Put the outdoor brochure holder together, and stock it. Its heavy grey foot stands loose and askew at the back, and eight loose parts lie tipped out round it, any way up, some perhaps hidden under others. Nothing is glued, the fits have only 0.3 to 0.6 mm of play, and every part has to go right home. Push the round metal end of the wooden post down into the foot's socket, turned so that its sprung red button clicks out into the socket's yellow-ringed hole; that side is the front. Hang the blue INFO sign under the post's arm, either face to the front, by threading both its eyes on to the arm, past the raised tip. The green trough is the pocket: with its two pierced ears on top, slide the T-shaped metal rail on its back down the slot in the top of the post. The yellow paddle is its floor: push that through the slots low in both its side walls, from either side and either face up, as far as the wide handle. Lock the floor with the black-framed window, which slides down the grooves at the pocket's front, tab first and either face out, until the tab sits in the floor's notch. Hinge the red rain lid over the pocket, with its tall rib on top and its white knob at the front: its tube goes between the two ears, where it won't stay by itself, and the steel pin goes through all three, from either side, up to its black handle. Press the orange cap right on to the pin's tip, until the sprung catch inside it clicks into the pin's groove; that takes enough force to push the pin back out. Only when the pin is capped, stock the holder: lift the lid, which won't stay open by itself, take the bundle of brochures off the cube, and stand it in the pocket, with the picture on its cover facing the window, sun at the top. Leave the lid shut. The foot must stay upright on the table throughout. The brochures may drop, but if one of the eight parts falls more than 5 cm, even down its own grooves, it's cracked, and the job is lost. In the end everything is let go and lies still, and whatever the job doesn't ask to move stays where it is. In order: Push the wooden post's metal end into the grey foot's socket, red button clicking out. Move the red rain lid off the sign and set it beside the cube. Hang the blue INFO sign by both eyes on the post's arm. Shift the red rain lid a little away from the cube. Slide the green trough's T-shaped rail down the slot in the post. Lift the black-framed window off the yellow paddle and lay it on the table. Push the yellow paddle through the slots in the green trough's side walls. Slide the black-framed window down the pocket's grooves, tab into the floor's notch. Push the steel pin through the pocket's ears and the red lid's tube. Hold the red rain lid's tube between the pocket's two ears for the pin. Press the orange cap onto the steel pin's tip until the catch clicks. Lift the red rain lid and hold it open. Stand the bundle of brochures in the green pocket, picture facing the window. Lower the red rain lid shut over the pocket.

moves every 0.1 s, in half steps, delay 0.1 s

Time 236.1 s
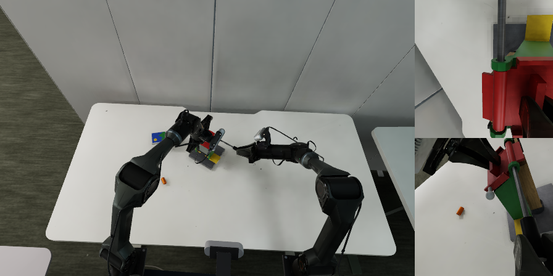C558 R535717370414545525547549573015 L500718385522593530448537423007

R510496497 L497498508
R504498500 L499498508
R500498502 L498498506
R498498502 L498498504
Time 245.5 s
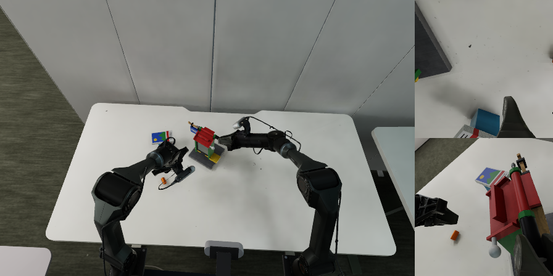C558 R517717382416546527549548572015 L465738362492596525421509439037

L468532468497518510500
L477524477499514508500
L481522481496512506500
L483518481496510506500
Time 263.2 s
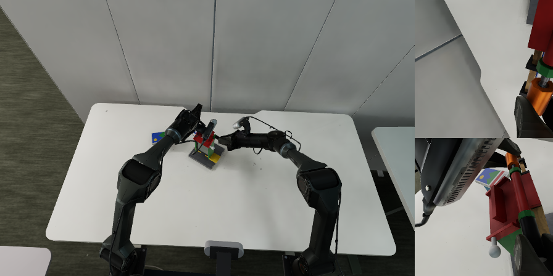C558 R517717382416546527550548572015 L487717403504584554454549426016

hold
L506498498
L512500493500502502490
L515500489
L519500487
L517500489
L515500489
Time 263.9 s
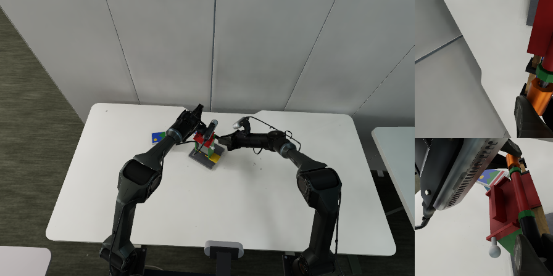C558 R517717382416546527550548572015 L488717403503584554453549427016

L515500489
L517500489
L519500487
L521500487
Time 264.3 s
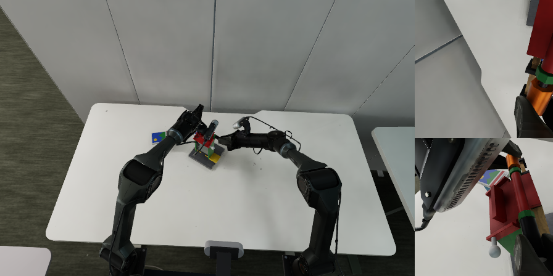C558 R517717382416546527550548572015 L488717403503584554453549427016

R498500500 L521500485
L521500487
L519500487
L519500487
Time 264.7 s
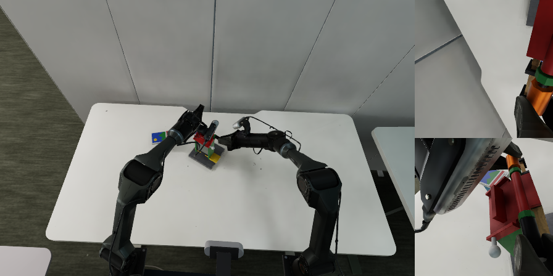C558 R517717382416546527550548572015 L489717403502584555453549427016

L519500487
L519500487
L519500487
L513500491
L510500493
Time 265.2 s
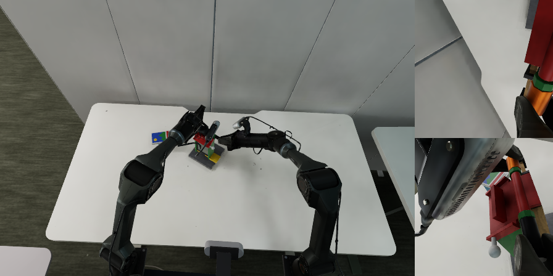C558 R517717382416546527550548572015 L490717402502584555453549427016

L508500496
L508500496
L508500496
L506500496
R502500498 L500500500
R506500496 L494498506500502498490
R504500496 L496498506
R504500498 L496498504
R504500498500500502516 L496498504502502500516
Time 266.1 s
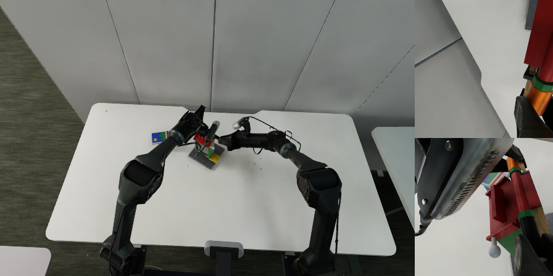C558 R517717382416546527549548572015 L490717402503584554452549427016

R504500498500500502516 L496498504502500500516
R504500498500500502511 L496498506502500498512
R508504497 L481494513
R510504497 L475494516
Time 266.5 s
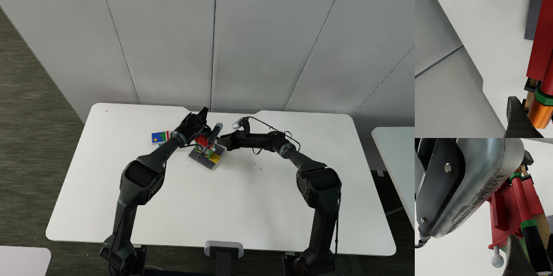C558 R517717382415545527549548572029 L493717400505584554451549428030

R508502499 L479496511
R506498500 L484496507
R504496500 L492496504
R504498502 L496498502
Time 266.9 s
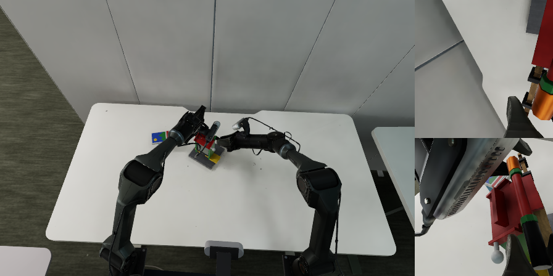C558 R517717381415545527549549573029 L491717402504584554453550427030

hold
R516492497 L499488492
R526486492 L499478482
R529482490 L499472480498500502500
